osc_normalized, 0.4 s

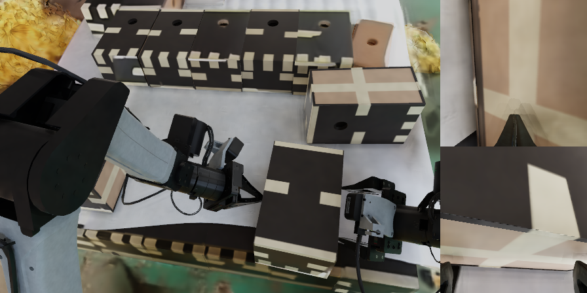R 347 -101 65, 27 78 -56, 91 -2 41, 89. L 355 68 65, 19 -77 -61, 2 -62 79, 0. Camera 59 3 659, 55 22 -81, 22 -97 -11

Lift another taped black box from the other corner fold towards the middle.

[-0.026, 0.127, 0.112, 0.076, -0.060, 0.090, -0.83, -0.076, -0.151, 0.055, -0.107, -0.017, -0.119, 0.99]
